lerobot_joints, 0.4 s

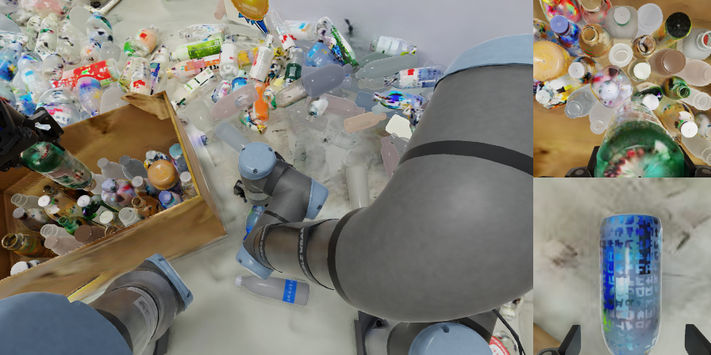R joints -31 -118 -130 -23 90 84, 346 7 108, -1 0 -100, -43 -90 1, 87. L joints -49 -75 -122 -73 90 -183, 363 446 394, 0 0 -100, -69 73 0, 64. Camera 87 -17 961, 38 1 -93, 1 -100 0
{"right_j1.pos": -31.4, "right_j2.pos": -117.9, "right_j3.pos": -129.6, "right_j4.pos": -22.7, "right_j5.pos": 90.2, "right_j6.pos": 83.8, "right_grip.pos": 99, "left_j1.pos": -48.6, "left_j2.pos": -75.2, "left_j3.pos": -121.7, "left_j4.pos": -73.1, "left_j5.pos": 90.1, "left_j6.pos": -182.6, "left_grip.pos": 73}

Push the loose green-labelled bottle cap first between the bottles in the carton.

{"right_j1.pos": -31.3, "right_j2.pos": -121.6, "right_j3.pos": -130.0, "right_j4.pos": -18.8, "right_j5.pos": 90.2, "right_j6.pos": 84.5, "right_grip.pos": 100, "left_j1.pos": -48.8, "left_j2.pos": -75.4, "left_j3.pos": -124.5, "left_j4.pos": -69.9, "left_j5.pos": 90.0, "left_j6.pos": -182.8, "left_grip.pos": 27}
